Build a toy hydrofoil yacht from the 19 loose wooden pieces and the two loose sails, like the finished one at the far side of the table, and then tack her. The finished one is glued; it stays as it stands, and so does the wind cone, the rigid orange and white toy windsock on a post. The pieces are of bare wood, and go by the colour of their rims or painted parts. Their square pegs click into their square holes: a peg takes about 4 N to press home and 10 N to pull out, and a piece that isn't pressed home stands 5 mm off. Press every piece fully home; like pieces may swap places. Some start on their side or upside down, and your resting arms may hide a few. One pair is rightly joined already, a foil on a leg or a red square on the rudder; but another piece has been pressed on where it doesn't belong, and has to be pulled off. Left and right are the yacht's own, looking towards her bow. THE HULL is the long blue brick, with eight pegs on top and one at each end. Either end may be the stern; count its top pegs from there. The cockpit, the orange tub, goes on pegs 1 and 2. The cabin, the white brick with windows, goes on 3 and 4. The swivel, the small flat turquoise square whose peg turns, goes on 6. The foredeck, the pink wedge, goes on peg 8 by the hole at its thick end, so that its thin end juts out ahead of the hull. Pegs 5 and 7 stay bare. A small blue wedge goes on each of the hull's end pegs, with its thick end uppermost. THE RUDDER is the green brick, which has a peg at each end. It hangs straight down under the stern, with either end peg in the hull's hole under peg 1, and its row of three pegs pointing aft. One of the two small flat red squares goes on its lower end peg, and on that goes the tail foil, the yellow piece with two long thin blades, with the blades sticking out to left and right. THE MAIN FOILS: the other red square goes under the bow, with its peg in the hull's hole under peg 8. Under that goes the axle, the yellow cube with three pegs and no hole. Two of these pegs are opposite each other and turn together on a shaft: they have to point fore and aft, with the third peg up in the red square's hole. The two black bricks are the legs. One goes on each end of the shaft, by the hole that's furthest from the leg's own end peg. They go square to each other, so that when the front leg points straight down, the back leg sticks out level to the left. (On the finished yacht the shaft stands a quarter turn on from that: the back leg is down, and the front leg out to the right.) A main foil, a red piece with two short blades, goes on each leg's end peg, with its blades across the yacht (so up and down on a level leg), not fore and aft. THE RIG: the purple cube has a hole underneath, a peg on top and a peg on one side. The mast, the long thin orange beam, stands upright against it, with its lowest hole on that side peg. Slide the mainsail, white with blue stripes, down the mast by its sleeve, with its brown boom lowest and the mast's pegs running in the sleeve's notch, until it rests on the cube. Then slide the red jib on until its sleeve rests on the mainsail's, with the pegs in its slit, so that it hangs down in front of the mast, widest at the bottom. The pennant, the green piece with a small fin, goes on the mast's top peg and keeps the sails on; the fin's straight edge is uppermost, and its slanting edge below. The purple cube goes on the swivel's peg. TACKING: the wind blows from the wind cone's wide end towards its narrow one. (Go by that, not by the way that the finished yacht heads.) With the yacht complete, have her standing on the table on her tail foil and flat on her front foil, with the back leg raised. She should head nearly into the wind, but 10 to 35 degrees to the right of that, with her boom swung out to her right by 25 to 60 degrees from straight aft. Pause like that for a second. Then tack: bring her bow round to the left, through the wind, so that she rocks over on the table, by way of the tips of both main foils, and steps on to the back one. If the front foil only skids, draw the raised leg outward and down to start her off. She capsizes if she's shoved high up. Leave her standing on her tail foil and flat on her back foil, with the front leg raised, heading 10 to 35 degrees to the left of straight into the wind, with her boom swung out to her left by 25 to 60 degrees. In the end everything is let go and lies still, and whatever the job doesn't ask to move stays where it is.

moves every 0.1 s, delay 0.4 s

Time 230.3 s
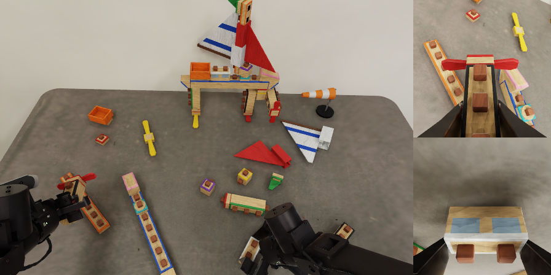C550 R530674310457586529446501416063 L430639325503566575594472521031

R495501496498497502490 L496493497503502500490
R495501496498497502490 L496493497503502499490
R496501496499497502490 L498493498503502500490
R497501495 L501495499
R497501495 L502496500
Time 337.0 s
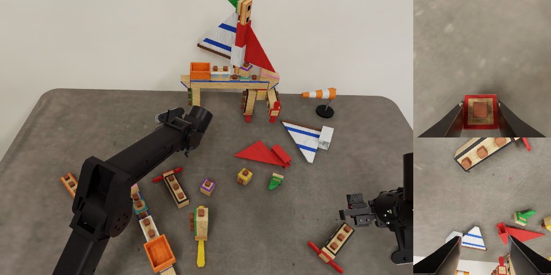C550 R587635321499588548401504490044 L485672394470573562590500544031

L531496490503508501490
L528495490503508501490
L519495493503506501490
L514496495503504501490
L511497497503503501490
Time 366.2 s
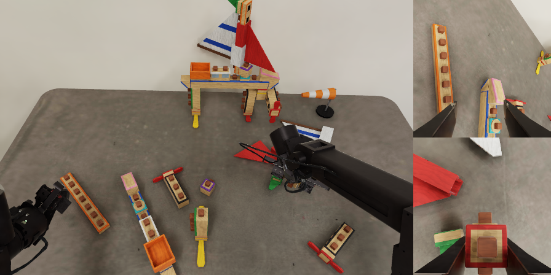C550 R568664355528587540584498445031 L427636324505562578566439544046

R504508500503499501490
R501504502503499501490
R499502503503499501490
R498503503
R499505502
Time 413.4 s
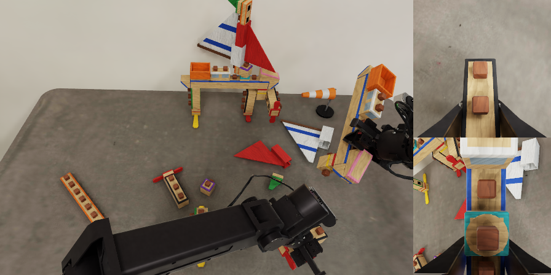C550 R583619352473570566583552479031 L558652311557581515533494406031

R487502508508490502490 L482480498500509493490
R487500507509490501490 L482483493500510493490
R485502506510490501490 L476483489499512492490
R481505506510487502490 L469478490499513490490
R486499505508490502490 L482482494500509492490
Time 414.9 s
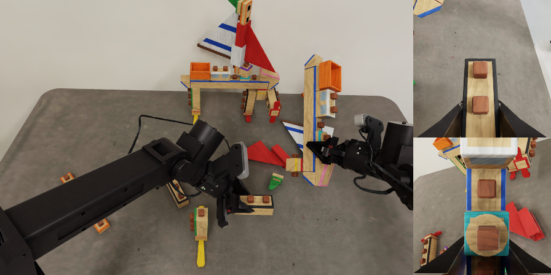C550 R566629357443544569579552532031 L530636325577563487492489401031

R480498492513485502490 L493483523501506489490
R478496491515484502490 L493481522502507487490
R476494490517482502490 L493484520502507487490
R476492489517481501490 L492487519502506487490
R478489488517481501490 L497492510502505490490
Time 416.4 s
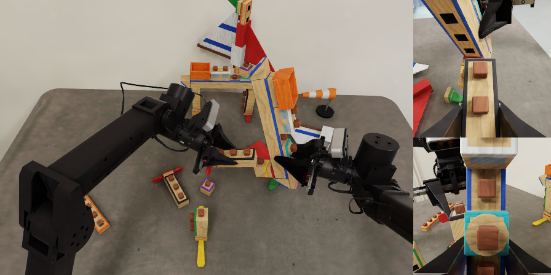C550 R544624348409511539540512591031 L524631349588543480478499402031

R493498492505491501490 L500498499
R495499493504493501490
R496499494503494501490
R496500494502495501490
R497501495500496501490
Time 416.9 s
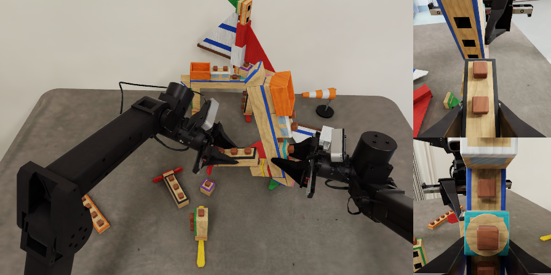C550 R541623346405507531531502595031 L524630348589541479477500403031

R498501496499497501490
R499503497497498500490
R499504497497498500490
R499503498497498500490
R499501498498498501490
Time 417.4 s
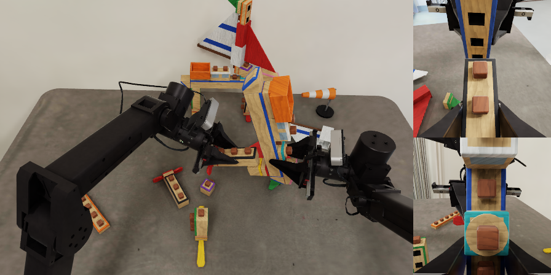C550 R540621345404505527527495596031 L524629348589541479477500403031

R500501498
hold
hold
hold
hold
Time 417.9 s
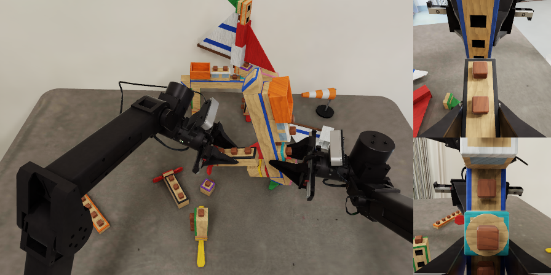C550 R540622344403505526526497597031 L524629348589541479477500403031

hold
hold
hold
L501501500
L502501501
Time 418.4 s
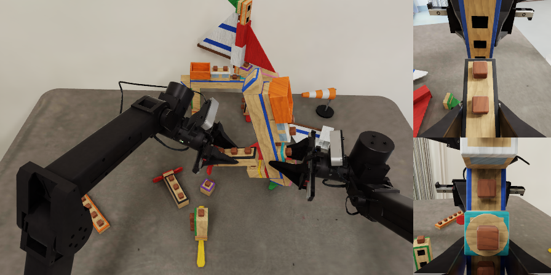C550 R540622344403505525525498597031 L524629348589541479477500403031

L502501501
L501502501
L500503501
L500503501
L501503501
L500503501
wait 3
L501502500
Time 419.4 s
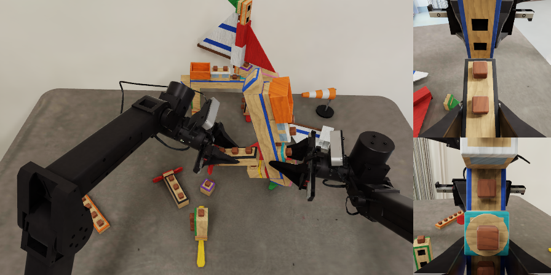C550 R540622344403505525525498597031 L525629348589541479477500403031

L502504500499500500490
L502505500
L502504500
L502503500
L501504500
L500503500
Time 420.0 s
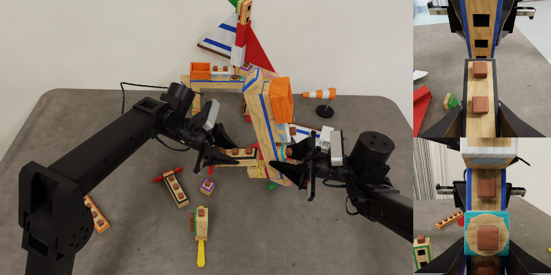C550 R540622344403505525525498597031 L525631348589541479477500403031

hold
L500499501
L499498502
L500498501
L502498500
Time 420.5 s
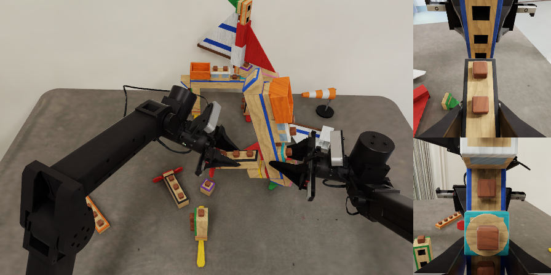C550 R540622344403505525525498597031 L525632348589540478476499403031

L501498499
L500498499
L499499499
L498499499
L498500500
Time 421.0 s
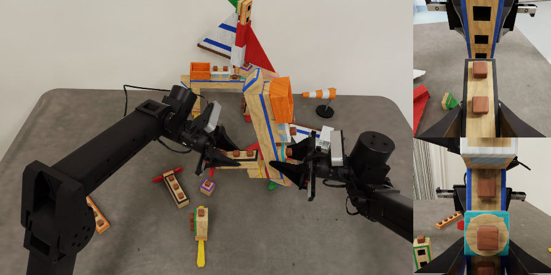C550 R540622344403505525525498597031 L526632348589540478477499403031

L498500501
L499500501
L500500502
L500500501
L501499500
L501500499
hold
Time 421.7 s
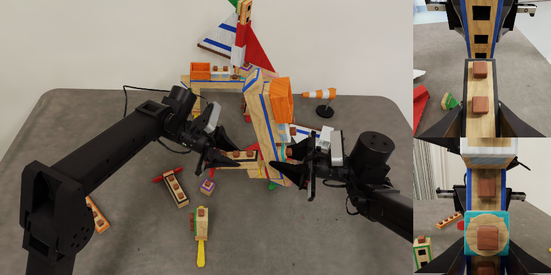C550 R540622344403505526526498597031 L526632348589540478477499403031

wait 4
R499497500502499500490 L501506500501504501490
R499494500503499500490 L502513501502508503490
R498493498504498500490 L501516500501507501490
R497491497505497500490 L500519497499503501490
R497491498505498500490 L501517498
R498493500504499500490 L502515500499499503490
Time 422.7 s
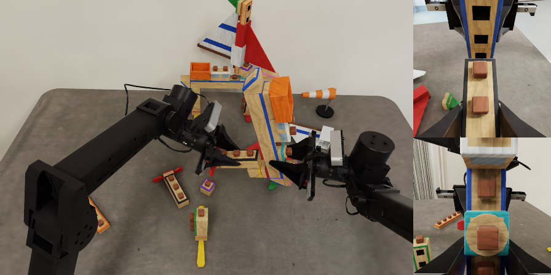C550 R540622345404505527527498596031 L526632349588540475473501404031

R499493500504500500490 L501512500498500506490
R499493499504499500490 L501511500497501509490
R499493498504498500490 L500510499500499510490
R498493497504498500490 L499511497503498509490
R498493498505498500490 L499512498504497505490
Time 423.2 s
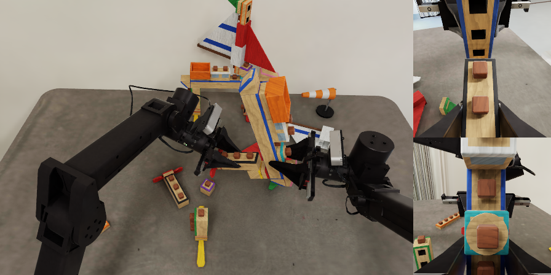C550 R540622344404505526526499596031 L527634349588538472469501405031

R499493500504499500490 L500513500504497501490
R499493500504500500490 L501513501500499500490
R499494500503500500490 L501513502496500501490
R500498500501500500490 L500509501496500503490
R500502500499500500490 L499506500498500505490
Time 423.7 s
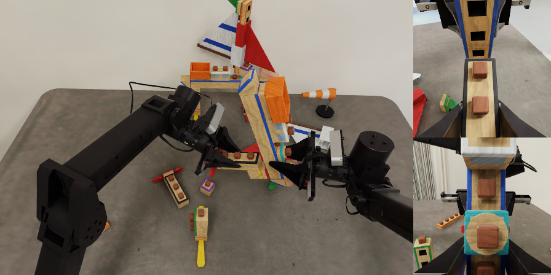C550 R540622344403505525525498597031 L526633348588540474470504405031

R500504500 L498503499499499505490
R501506500497500500490 L498502500500499504490
R502507500497501500490 L498500500500499503490
R502507500496501500490 L497498500500499503490
R502507501496501500490 L497496500
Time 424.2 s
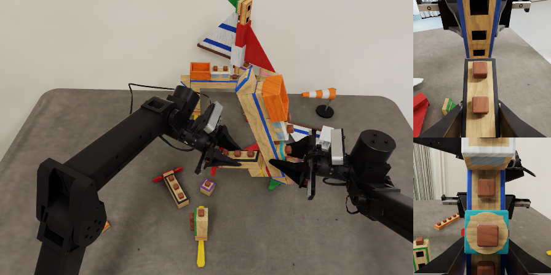C550 R540621344403504525525496597031 L527633349588538473469503405031

R502507501496501500490 L497496500
R502508502496502500490 L498497500
R502509501496502500490 L499498499
R503508502496502500490 L499498499
R503507502496501500490 L499497500
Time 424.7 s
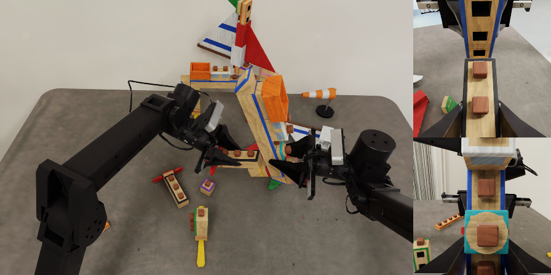C550 R539620344403504525524495597031 L526632348588540473470503405031

R502506502497501500490 L499497500
R502505502 L499496500
R502503501 L499495501
R502503500 L499495501
R501502500 L499495500
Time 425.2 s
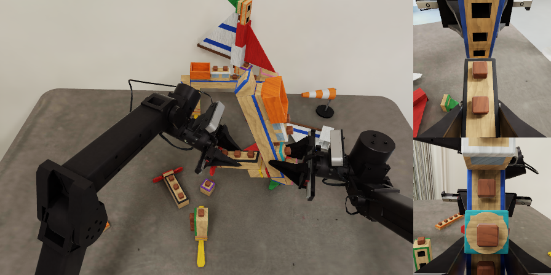C550 R539621344403504524524497597031 L526633348587542473470501405031

R501502501 L499496500
L499495500
L499496500
L500496500
L500496500
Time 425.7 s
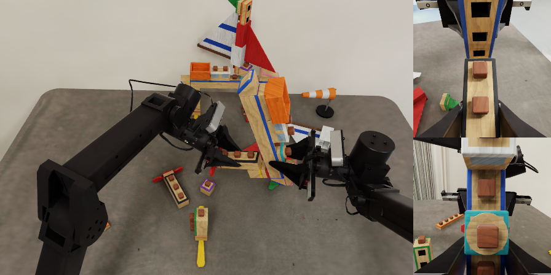C550 R540622344403504524524497597031 L526633348587542473470501405031

L500496500
L500496499
L500497499
L501497499
L501497499
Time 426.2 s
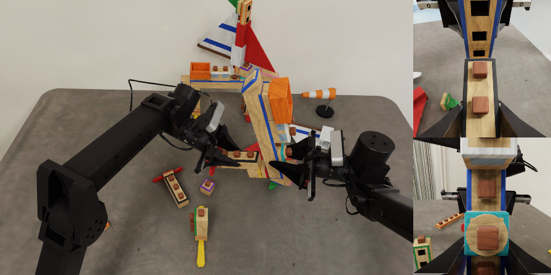C550 R540622344403504525525497597031 L526633348587542473470501405031

L501498499
L501498499
L501498499
L501498499
L501498499
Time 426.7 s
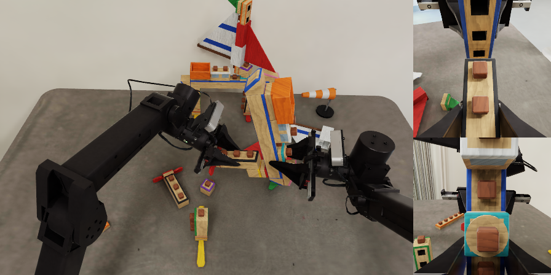C550 R540622344403504525525497597031 L526632348587542473470501405031

hold
hold
hold
hold
hold
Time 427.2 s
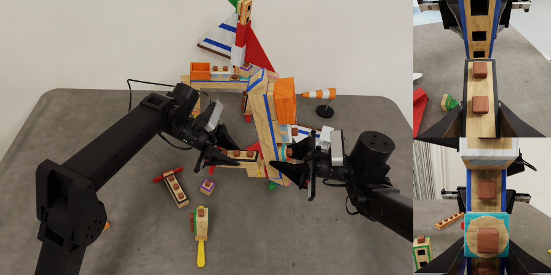C550 R540622344403504525525497597031 L526632348587541473470501405031

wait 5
L501502499
L502503499
L502503499500501500515
L501503499500501500515
L501505500500500501513
R499490497505498500490 L498524506501496509500
R498489496506497500490 L497531508500495512500
R498491497504498500490 L497526508501496511500
R499496498 L497519507501497509500
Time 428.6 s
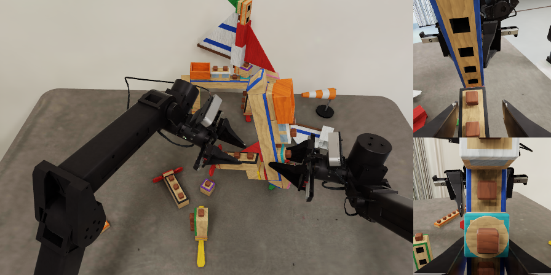C550 R540625345404506528528503596031 L527625346590531469466504406045

R499498499 L488510507501497508500
L480501508502497506500
L469496509503498505500
L462495508504499506500
L469498505504500505500
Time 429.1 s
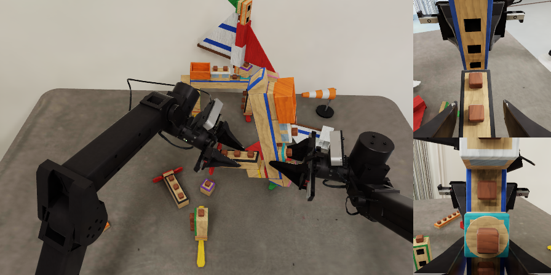C550 R540623344404505526526499596031 L526631348588539471468501405045

R502499501500502500490 L469505498505501507500
R504498503499504500490 L466509494508501509500
R506497505498506499490 L462507491509502510500
R509498506496510499490 L461507491510502511500
R511499507495512498490 L462512486509503511500
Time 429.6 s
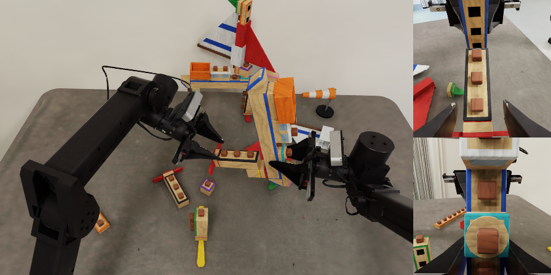C550 R540622344404505526526498597031 L512628351586545475470505405045

R511500507495513498490 L464513484509504511500
R513502507494514498490 L465513482508505511500
R515502506494515497490 L465514480508505511500
R516501506493515497490 L467514478507506511500
R517503504493515497490 L468515479507507512500
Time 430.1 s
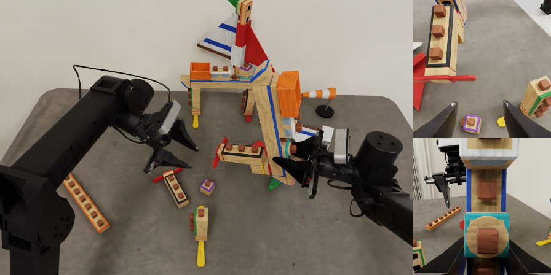C550 R543620345408508538538501593031 L495631345578559480466513407045

R518505503493515497490 L469518478507508513500
R517505502494514497490 L472517479506507512500
R521505500494516496490 L476517484507509513500
R525506498493518495490 L479518489507511515500
R528508496492520494490 L487519497507513516500
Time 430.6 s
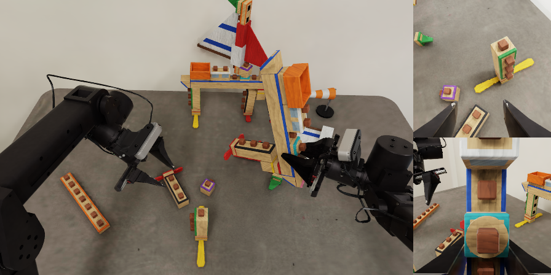C550 R550620347420517557559508580031 L480639335564574480454516413045

R529511494491520493490 L493518504508513517500
R530512491491520493490 L500516511508513517500
R531513488492520493490 L503515517509513517500
R531513485492520492490 L506514519509512516500
R532514484492519492490 L508514519509512516500
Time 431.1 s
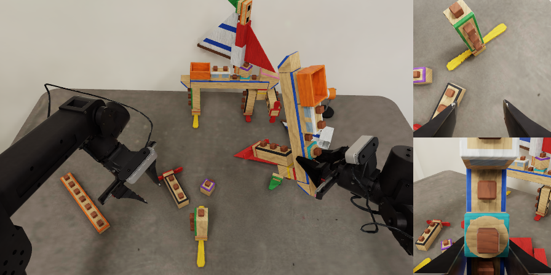C550 R561623343440531574579511560031 L475646333543588480437514424045

R532514481492519492490 L509512519509511516500
R532515479492519491490 L509512518509510515500
R529513479492517492490 L508510516508509514500
R526511482493514493490 L506509513508508512500
R519507488496510495490 L502506509505505509500
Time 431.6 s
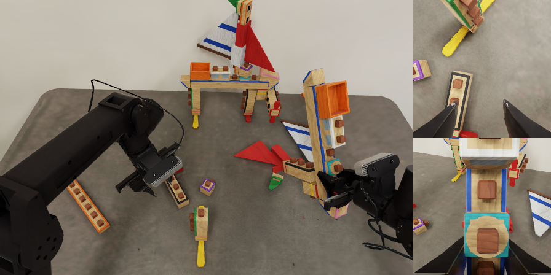C550 R573629335465547581593508535031 L480652341522597487422509438045

R515505490498508495490 L501505508504504507500
R513503491499507496490 L501505507504504506500
R513503492499507496490 L502505506504504506500
R511502494499506497490 L502504505503503505500
R510501496499505497490 L500505504502502504500
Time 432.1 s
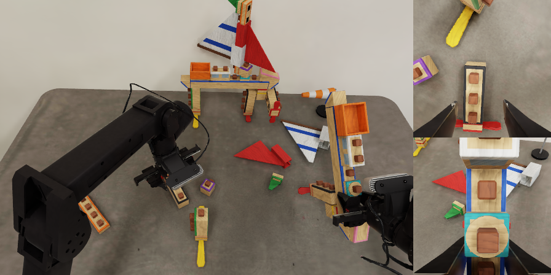C550 R582634326486558580599502516031 L485656346507600496415504447045

R509500497500505497490 L498507502501501503500
R509500497500505497490 L497508502501501503500
R508499497501504497490 L497509502501501503500
R507500497500504498490 L497508502501501503500
R506499499501503499490 L497506501
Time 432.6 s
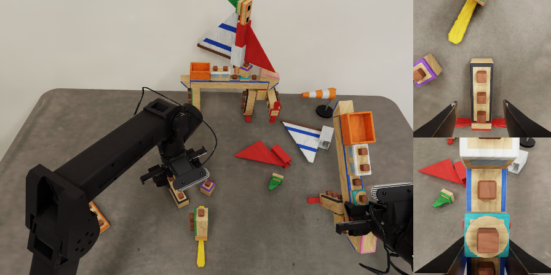C550 R586636322494562578600497509031 L487659348503600500413503451045

R505498501501503499490 L497503500
R504496502 L497501500
R503496503 L496501500
R503496503 L496501500
R503495503503501499490 L496501500
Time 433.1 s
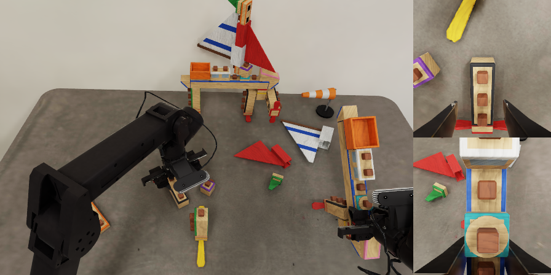C550 R587637320497564577600496507031 L487661348502600501413502451045

R503495503 L497501500
R502496503 L498501499
R501499501
hold
hold
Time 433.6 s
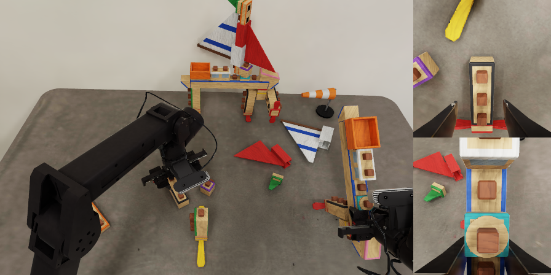C550 R588636321499562578600495506031 L487661348501600501413501452045

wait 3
L500507500
L500514500
L501519501
L502519503
L502515503
L502512503
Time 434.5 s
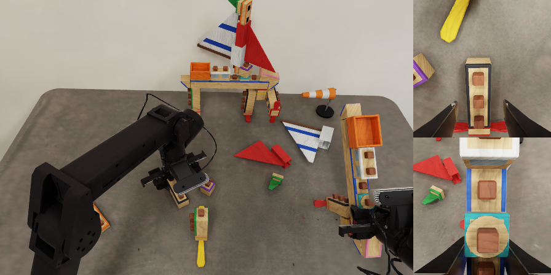C550 R588636321499562578600495505031 L486665347500600500412499452045

L501511503
L501510502
L501509502
L501508502
L501509502
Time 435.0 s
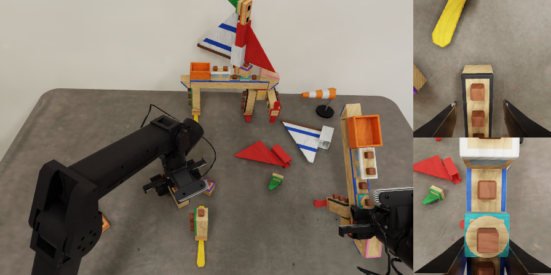C550 R588636321499562578600495505031 L486671348500600500412500452045

L501508502
L501505502501501500460
L501502501501501500460
L501501501501500500469
L501501501501500500470
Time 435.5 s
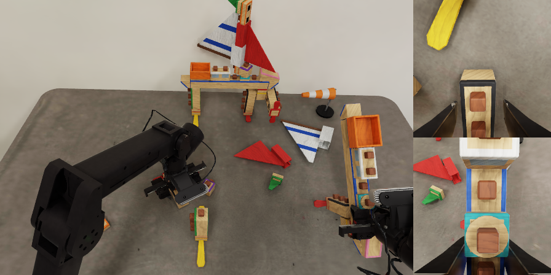C550 R588636321499562578600495505031 L486674348500600500412500452045

L500501502500500500470
L500501502
hold
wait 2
R499497503498502502490 L500490501
R498494505496504504490 L500480500
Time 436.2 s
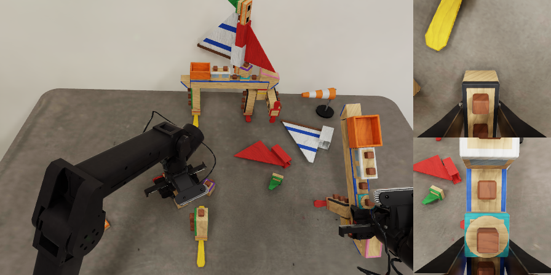C550 R588636321499562578600495505031 L486675348500600500412500452031

R496489507493507507490 L501472503503500500490
R494489507491508509490 L501470505507501500490
R492488510489511511490 L503474512512501499490
R491488511487513511490 L506479517515501498490
R490488511486514511490 L507483520517501498490
R490489511486515510490 L508483520518501498490
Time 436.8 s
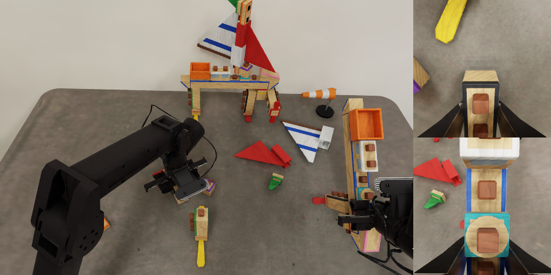C550 R587632324499567574600502499031 L487668350500600505412502453031

R489491511486516508490 L509480519519501498490
R488492511485517506490 L510478519519500497490
R487494510486518505490 L512475519520499496490
R487495509486518503490 L513474518520499495490
R488497508487518501490 L514473516521498494490
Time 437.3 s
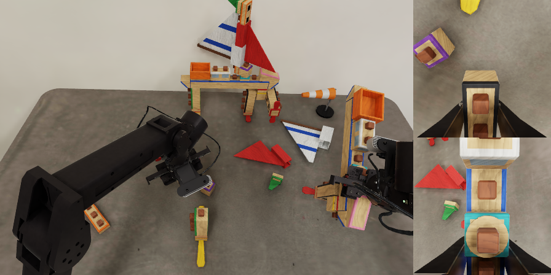C550 R581625332499579561596517479031 L490660357502596529411515457031

R488498507488517500490 L516472514521498492490
R490501504490516498490 L519471511521497491490
R491501503491515496490 L521469510520497489490
R494502501492513495490 L522469506520496488490
R496503500493512495490 L523468502519496486490
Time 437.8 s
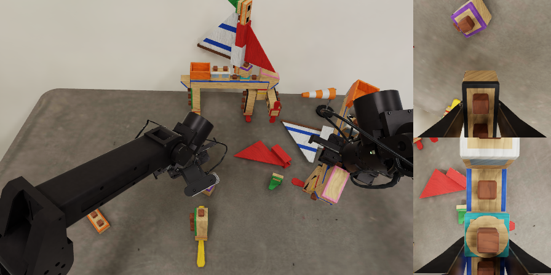C550 R572621340505588547587519455031 L496652363508583555413532464031

R499503497494510494490 L523467499519496484490
R501503497494508493490 L524467496518496483490
R505503496495505494490 L524466492517496481490
R508503495496504494490 L523466489516497480490
R509503493497503494490 L521465487516497479490
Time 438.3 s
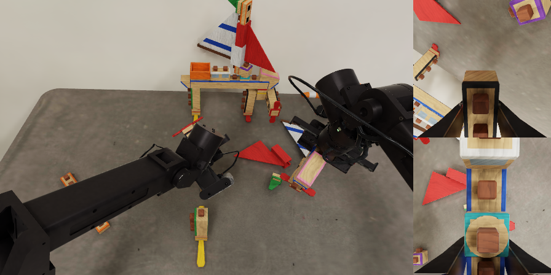C550 R565620344511592538578516440031 L506642363518564575421554473031

R509503494497502494490 L519465485515497478490
R509503494497501494490 L515465482514497477490
R509503494497501494490 L513465481513498476490
R507502496498501495490 L510465479511498476490
R504502497499500497490 L508465478510498475490
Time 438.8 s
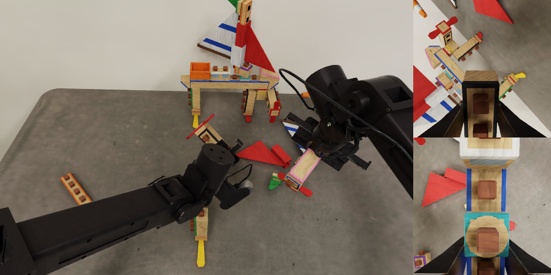C550 R564620344512592536576515437031 L516632356529541587438577485031

R502501498 L504466476510498475490
R501501499 L503467475509499474490
L499467474508500474490
L497467474507500473490
L494469473506500473490
